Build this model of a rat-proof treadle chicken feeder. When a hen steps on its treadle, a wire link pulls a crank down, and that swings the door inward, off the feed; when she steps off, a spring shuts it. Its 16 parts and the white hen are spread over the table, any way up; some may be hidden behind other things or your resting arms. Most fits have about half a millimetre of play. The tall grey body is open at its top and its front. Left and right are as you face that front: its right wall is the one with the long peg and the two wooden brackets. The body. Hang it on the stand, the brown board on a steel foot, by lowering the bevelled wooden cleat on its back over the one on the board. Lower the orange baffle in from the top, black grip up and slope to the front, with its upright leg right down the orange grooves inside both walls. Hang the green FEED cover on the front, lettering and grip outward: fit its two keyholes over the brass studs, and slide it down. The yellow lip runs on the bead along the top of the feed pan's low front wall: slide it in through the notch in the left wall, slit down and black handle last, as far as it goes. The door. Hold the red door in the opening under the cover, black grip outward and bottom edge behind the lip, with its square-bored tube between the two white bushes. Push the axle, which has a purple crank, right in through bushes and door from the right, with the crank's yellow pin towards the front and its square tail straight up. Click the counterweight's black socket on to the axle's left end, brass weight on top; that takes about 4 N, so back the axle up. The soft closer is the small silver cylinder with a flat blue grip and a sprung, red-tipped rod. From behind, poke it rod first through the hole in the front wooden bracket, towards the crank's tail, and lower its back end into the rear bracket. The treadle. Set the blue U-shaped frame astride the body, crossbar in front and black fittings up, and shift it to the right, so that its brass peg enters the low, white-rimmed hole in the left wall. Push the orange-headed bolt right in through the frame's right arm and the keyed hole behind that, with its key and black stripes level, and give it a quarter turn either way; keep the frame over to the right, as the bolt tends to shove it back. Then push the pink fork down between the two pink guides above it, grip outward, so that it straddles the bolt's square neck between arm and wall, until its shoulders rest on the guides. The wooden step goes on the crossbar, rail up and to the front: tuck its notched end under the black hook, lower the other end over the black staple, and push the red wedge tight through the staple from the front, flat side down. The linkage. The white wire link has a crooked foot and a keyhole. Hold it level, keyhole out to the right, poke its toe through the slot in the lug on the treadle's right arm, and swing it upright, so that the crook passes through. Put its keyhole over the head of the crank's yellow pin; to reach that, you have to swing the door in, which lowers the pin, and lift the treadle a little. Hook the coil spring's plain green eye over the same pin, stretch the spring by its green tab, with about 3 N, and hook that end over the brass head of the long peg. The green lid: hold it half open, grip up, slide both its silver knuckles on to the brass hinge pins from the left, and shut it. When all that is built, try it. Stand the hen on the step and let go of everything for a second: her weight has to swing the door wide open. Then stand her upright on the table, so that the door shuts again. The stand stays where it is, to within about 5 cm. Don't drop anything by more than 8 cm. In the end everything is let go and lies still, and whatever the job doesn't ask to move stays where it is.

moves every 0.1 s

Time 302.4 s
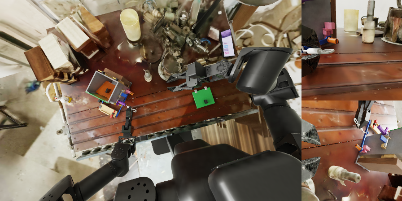C589 R521639274431572493496506600027e631614258 L462670243501535594505594465012e422577158

L494501501
L494501501
L495501500
L495501500
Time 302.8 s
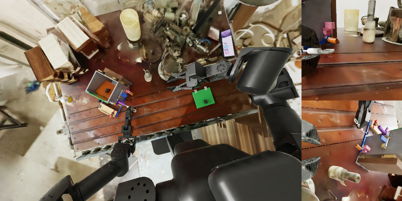C589 R521639274431572493496506600027e631614258 L461670243501535594505594465012e422576158

L496501500
L496501500
L496501500
L496501500
L496500499500500502490
L498499498500501502490
L500499496
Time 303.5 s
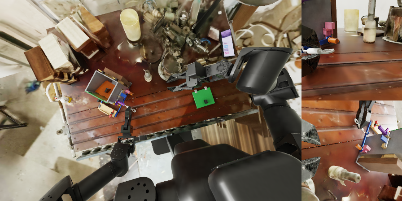C589 R521639274431572493496506600027e631614258 L461670243501535594504594465012e422576158

L502499495500502500490
L502499496
L502501497
L503501498
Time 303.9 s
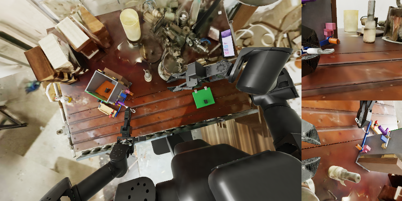C589 R521639274431572493496506600027e631614258 L460669242502534594502594466012e422575157

L504501498
L504500498
L504500498
L504501498
L504501498
L503501498
L502501499
L501501500499501499490
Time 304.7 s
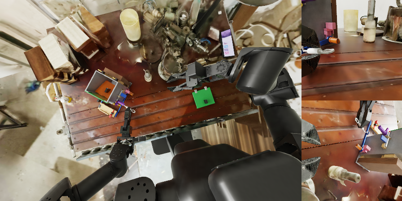C589 R521639274431572493496506600027e631614258 L460670242502535594503594465012e422575157

L500501500
L499500501500502499490
L498501501
hold
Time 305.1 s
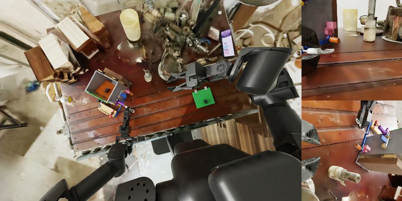C589 R521639274431572493496506600027e631614258 L459670242504535594503594465012e422573157

hold
L502500499
L502500499
L502500499
L502500499
hold
L501498500498501496490
L500497500496501492490
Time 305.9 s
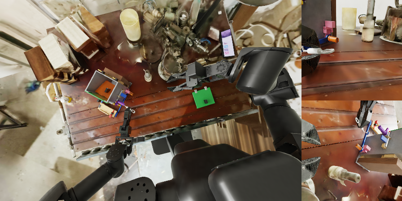C589 R521639274431572493496506600027e631614258 L460670242507537593507592463012e423571156

L495495502495501492490
L494495503495501493490
L494494503496501493490
L494494504496500492490
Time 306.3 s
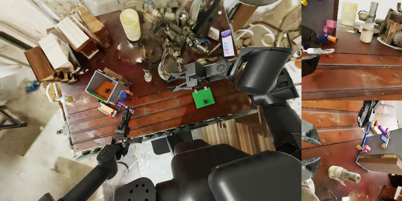C589 R521639274431572493496506600027e631614258 L460668241514543589518587455012e424564153

L494494504496500492490
L494494503496501493490
L493494503496501493490
L493495504496500493490
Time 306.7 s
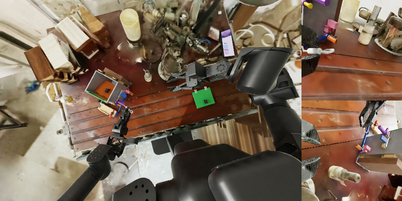C589 R521639274431572493496506600027e631614258 L460667241521547586528581448012e425559152

L493495504495500493490
L493495504495501493490
L493494504495501493490
L493495505495500493490
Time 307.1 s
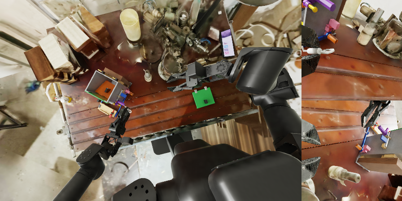C589 R521639274431572493496506600027e631614258 L459666242529552581537572441012e425556151

L493495505495500493490
L493495505496500493490
L492495504496500493490
L492495504495500493490
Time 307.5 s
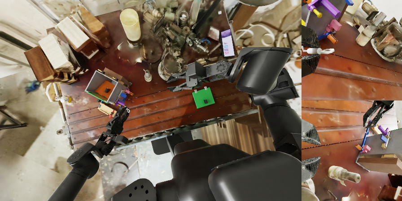C589 R521639274431572493496506600027e631614258 L458664242536554576544562435012e425556151

L492496505495500493490
L493495505495500493490
L493496505495500493490
L493496506495500493490
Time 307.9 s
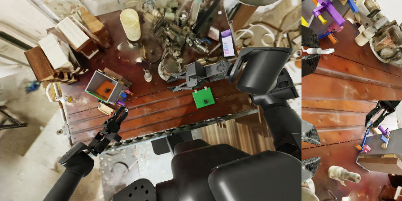C589 R521639274431572493496506600027e631614258 L457663242543556571550550430012e425556152

L492496506495500493490
L492496506495500493490
L492497505495500493490
L492497505495499493490
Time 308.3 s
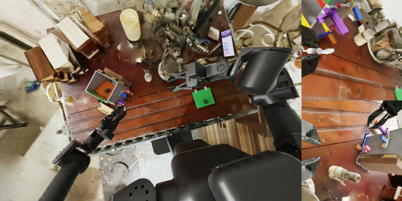C589 R521639274431572493496506600027e631614258 L456661243551556565554537425012e424558153

L493498505498499496490
L495500504
L495500504
L495500503
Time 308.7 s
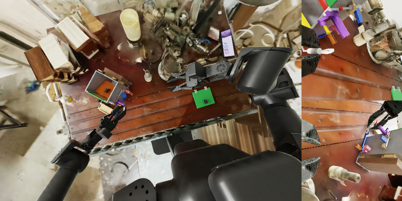C589 R521639274431572493496506600027e631614258 L456661243553555564555535424012e424559153

L495500503
L495500503
L495500503
L495500503
L496500503
L498499502
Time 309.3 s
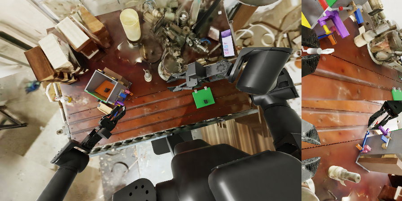C589 R521639274431572493496506600027e631614258 L455661244552555565555536425012e424559154

L498499502
L499499502
L499499502
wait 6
L503499497502502504490
L506498494504503507490
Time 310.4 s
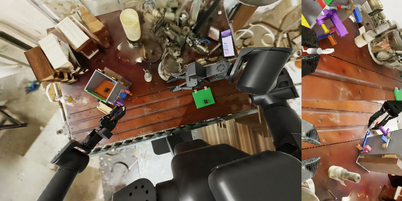C589 R521639274431572493496506600027e631614258 L455661244550556566553540425012e424558153

L506500494507502510490
L507503494508501511490
L507504494508500512490
L507504494509500512490
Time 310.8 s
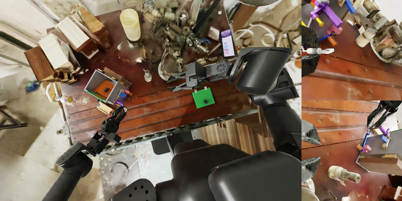C589 R521639274431572493496506600027e631614258 L456662243540556573544558432012e426555151

L510504493509500511490
L510504493508500511490
L509505494508500511490
L508506496508500511490
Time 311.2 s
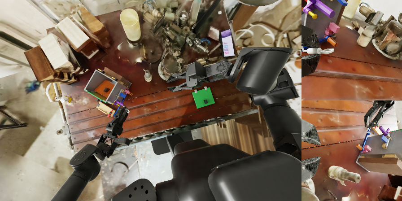C589 R521639274431572493496506600027e631614258 L457663242529552581533574441012e426555150

L507508496507499511490
L507507496508499512490
L507507496508499512490
L507508496507499511490
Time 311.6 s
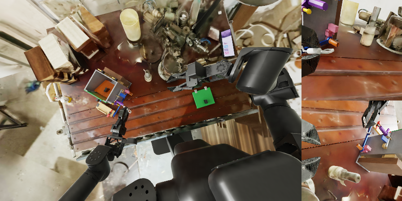C589 R521639274431572493496506600027e631614258 L457665242517545588519586452012e425559151

L508508495507500511490
L508508495508500511490
L508507495504500506490
L508505495
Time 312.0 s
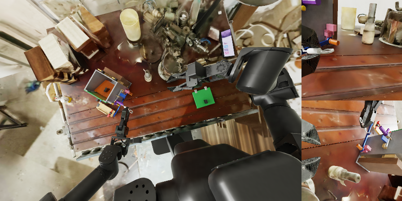C589 R521639274431572493496506600027e631614258 L458667242510539592508591460012e423565153

L506502496
L505502497
L504502497
L504502497
L504502497
L504502497
L504502497
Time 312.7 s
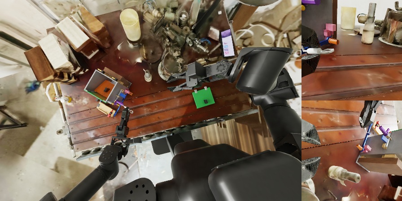C589 R521639274431572493496506600027e631614258 L458667242511539591508591460012e423565153

L504502497
L503501498
hold
hold
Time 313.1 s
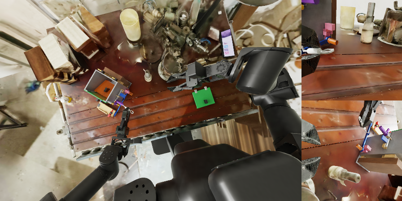C589 R521639274431572493496506600027e631614258 L459667241511540591508591460012e423566153

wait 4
L500502501
L499503501501499499490
L498502501
L498502500
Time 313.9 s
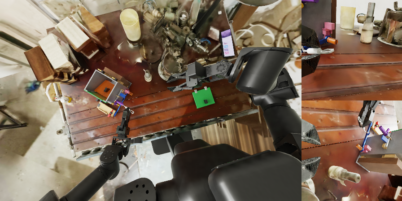C589 R521639274431572493496506600027e631614258 L459668241511539592509591460012e423567154

hold
hold
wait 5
L500500501
L499500502
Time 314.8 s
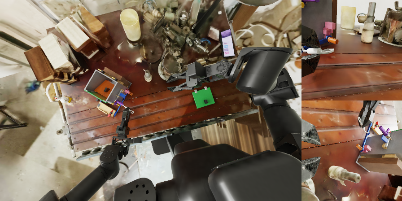C589 R521639274431572493496506600027e631614258 L459668241511539592509591460012e423567154

L498500502
L497500502
L497500502
L497500502
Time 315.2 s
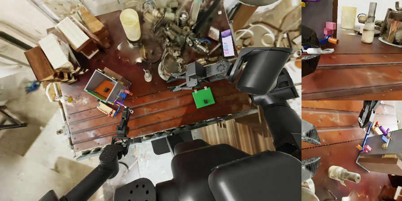C589 R521639274431572493496506600027e631614258 L458668242511539592509591460012e423567154

L498500502
L498500501
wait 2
L498498501498500498490
L497497502497501497490
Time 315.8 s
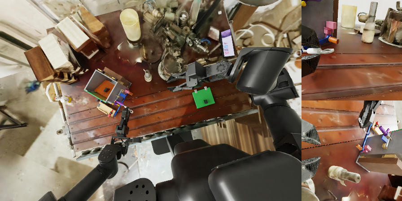C589 R521639274431572493496506600027e631614258 L458668242512540591511590458012e423566153

L496495502497501496490
L496496501497501494490
L497495502496501493490
L496496502496501494490
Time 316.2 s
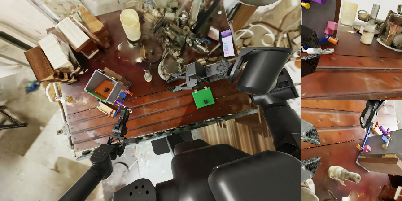C589 R521639274431572493496506600027e631614258 L457667242518544588519586453012e424561152

L496495502496501494490
L497496501496501494490
L496495502496501494490
L496496502495501494490
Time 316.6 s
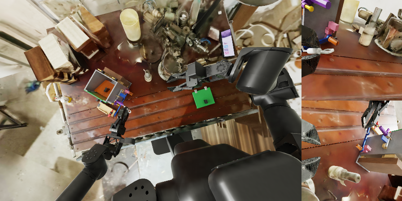C589 R521639274431572493496506600027e631614258 L457666242524547585527580447012e425558151

L496495502495501495490
L497495502496501495490
L497497502498500497490
L497499501
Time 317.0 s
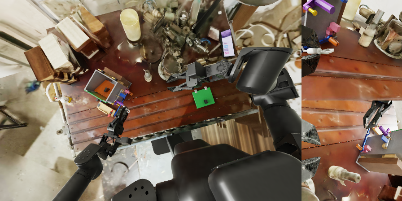C589 R521639274431572493496506600027e631614258 L456665242527550582532576443012e426556150

hold
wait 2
L498499501498501498490
L498498501496501496490
L496497502496501495490
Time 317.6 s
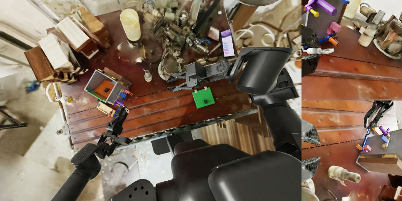C589 R521639274431572493496506600027e631614258 L456664243530552580535572440012e426556150

L497497502496501495490
L497498502496501495490
L498498502496501495490
L497498502496500495490
